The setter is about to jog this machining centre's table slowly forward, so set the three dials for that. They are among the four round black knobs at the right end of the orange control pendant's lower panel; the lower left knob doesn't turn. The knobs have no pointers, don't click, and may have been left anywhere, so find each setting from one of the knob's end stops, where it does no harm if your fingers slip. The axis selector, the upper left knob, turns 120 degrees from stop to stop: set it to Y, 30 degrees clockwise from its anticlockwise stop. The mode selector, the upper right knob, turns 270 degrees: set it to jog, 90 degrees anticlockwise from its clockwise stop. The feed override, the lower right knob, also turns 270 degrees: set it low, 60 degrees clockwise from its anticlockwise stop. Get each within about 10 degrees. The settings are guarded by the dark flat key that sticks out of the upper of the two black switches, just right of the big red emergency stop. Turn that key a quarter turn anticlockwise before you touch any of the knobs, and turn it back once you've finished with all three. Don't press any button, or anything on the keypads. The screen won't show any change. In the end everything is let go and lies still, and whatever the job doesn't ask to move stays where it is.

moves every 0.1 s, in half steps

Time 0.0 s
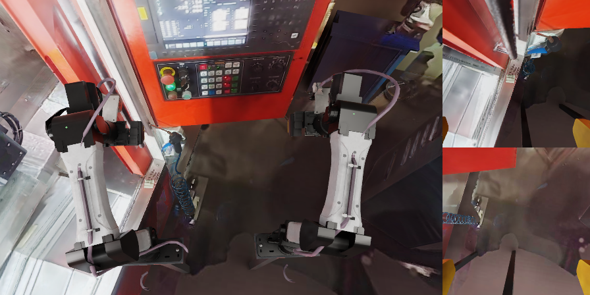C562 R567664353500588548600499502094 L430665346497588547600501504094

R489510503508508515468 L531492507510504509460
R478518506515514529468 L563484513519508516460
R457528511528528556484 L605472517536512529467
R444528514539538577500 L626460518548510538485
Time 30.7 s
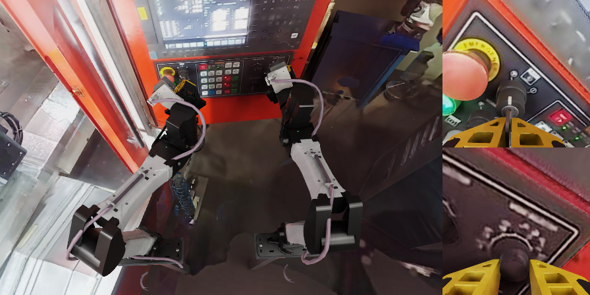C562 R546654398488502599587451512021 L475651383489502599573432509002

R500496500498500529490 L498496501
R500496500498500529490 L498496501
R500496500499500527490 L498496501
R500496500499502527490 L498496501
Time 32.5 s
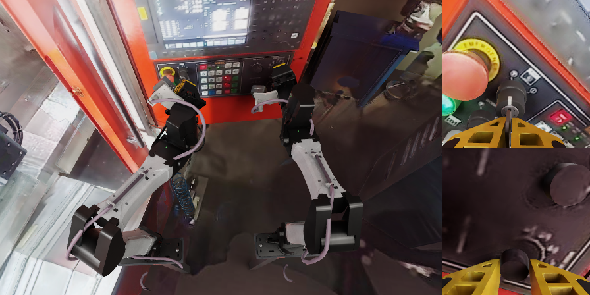C562 R546653398487502599461408497021 L475651383489502599573432509002

R498502499502502484490 L498496501
R498502499502502492490 L498496501
L498496501
L498496501
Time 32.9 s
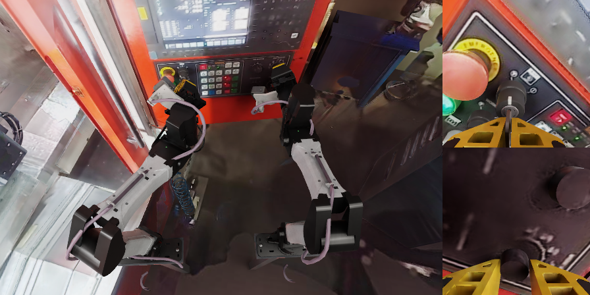C562 R546653398487502599458409496021 L475651383489502599573432509002

L498496501
R498502499501502498540 L498496501
R500502500501502498540
R502504501500502500525 L498496501
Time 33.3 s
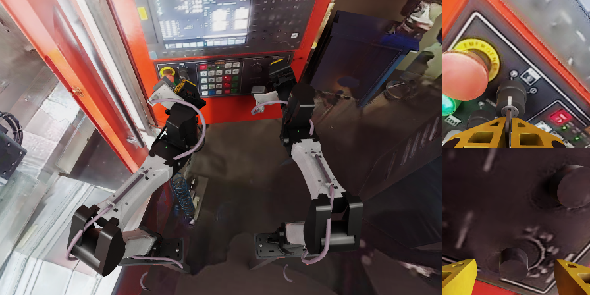C562 R546653398487501599456410496059 L475651383489502599573432509002

L498496501
R502504499 L498496501
R501504498 L498496501
R501504498 L498496501
R502504484 L498496501
R505504468 L498496501
R508506448 L498496501
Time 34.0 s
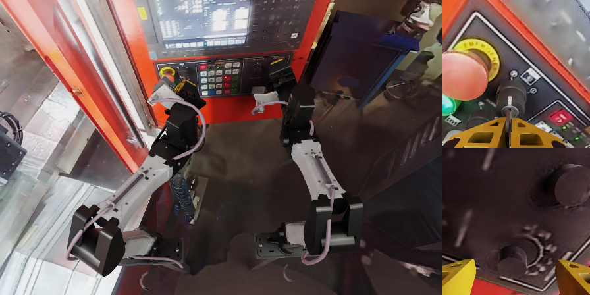C562 R546653396487501599456410495061 L475651383489502599573432509002

R509508432 L498496501
R507510431 L498496501498500543499
R507514438 L498496501492500589499
R505518452496500501509 L498496501487500627499
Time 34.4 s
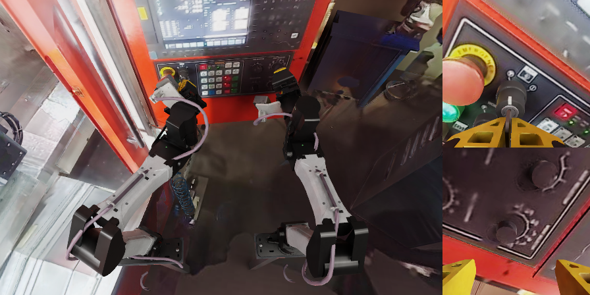C562 R547651387487499599456410494063 L474651383489502599586450510002

R504520462496500501509 L498496501486500646499
R501522475 L498496501486500656499
R500524484 L499496502484500662499
R499524489 L499496502484500664499
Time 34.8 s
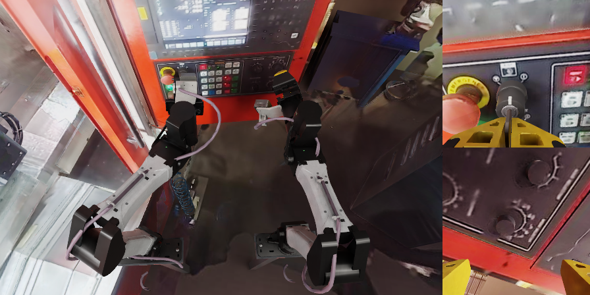C562 R547650384487499599456410493069 L474651383489502599597522510003

R499524489 L499496502484500664499
R499524489 L499496502490500618499
R501524490 L502496501495500571499
R501522490 L502496501499500535539
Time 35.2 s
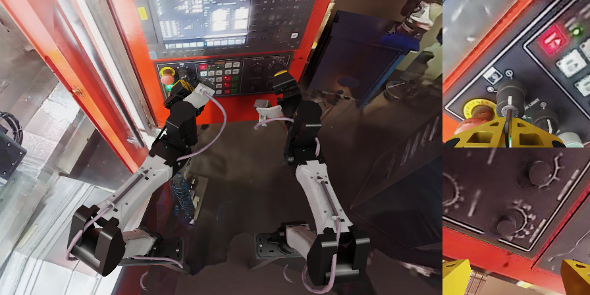C562 R547651384487499599456410493069 L474650383489502599570571506010

R499522489 L501496502500500515539
R499522489 L502498501500500506523
R501522490
R501522490
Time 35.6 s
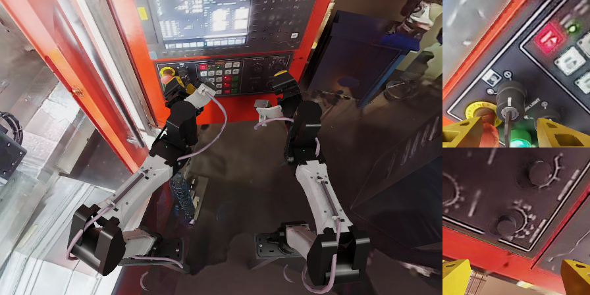C562 R547651384487499599456410493069 L474650383489502599567574506040

R499522489
R499522489 L502498484
R499522489 L504498470
R501522490 L501498451
R501522490 L502500434
R500516492 L497510431499496502524
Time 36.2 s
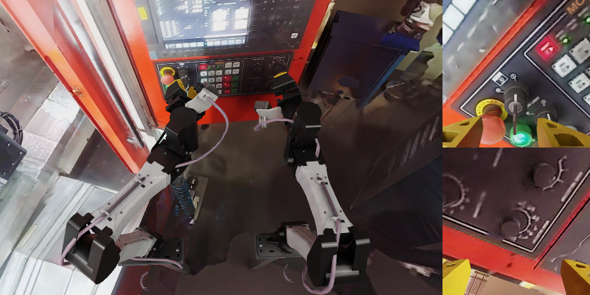C562 R547652384487500599456410494069 L476647376491500600568573506046

R500512494 L494518438498494501524
R500512494 L493524452495494503518
R500512494 L492524462495494503507
R500512494 L490524475497494503500
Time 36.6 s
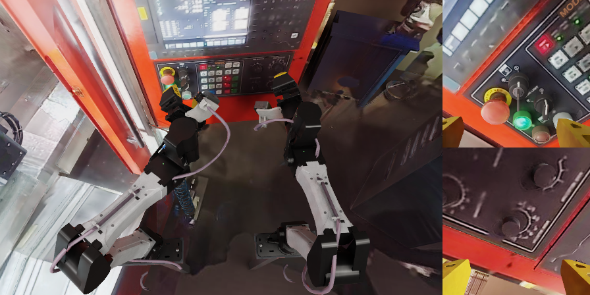C562 R547652384487500599456410494069 L477647370491499600568573507069

R500512494 L492524483497496503500
R499510496 L493524490495496503500
R499506496 L493520490
R499504498 L493518490
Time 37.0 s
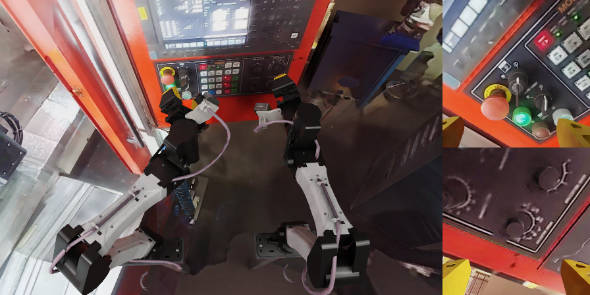C562 R547653383487501599456410495069 L476648369490500600567574507069

L494518490
L494516490
L494516490
L494518490
L494516490
L494516490
L494516490
L494516490
L494516490
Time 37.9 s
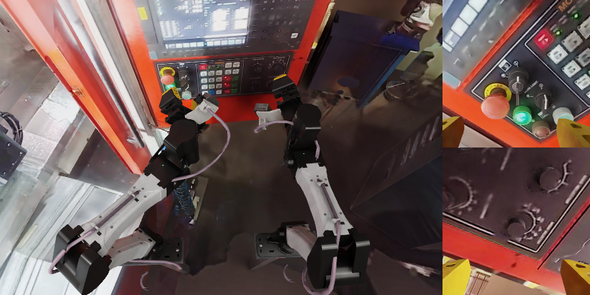C562 R547653383487501599456410495069 L476648369490500599567574507069

L496516493
L497514495
L499508498
L499506498
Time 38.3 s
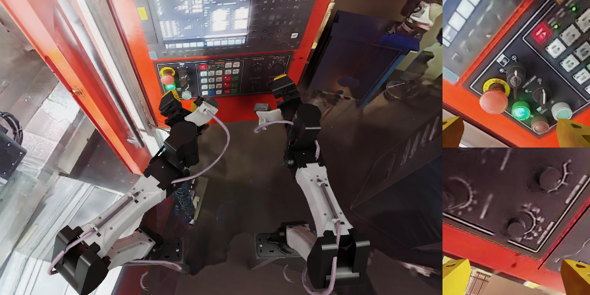C562 R547653383487501599457410495069 L476649368489501599567574507069

L499504498
L501504498
L501506498
L501506498
L500506500
L500506500
L500506500
L500506500
L500506500
L500504500
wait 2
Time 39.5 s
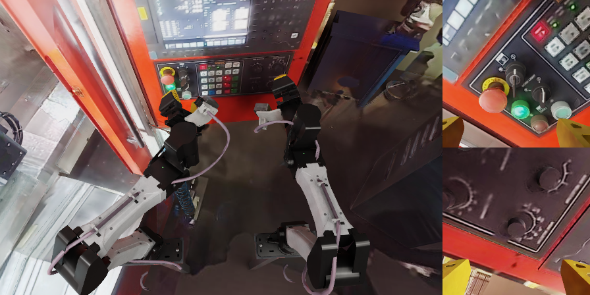C562 R547653383487501599457410495069 L476649368489501599567574507069

hold
hold
hold
hold
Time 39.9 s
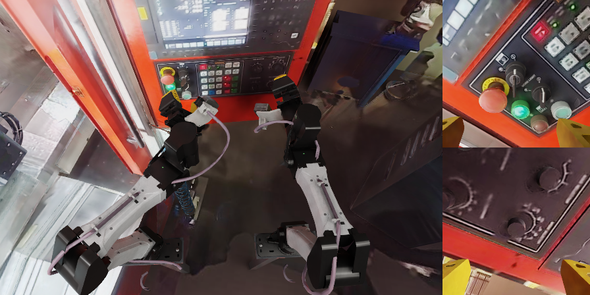C562 R547653383487501599457410495069 L476649368489501599567574507069

hold
hold
hold
hold
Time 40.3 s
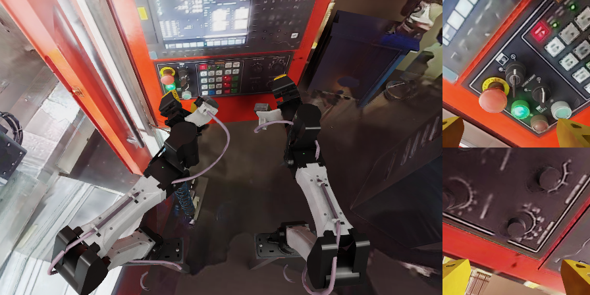C562 R547653383487501599457410495069 L476649368489501599567574507069

done
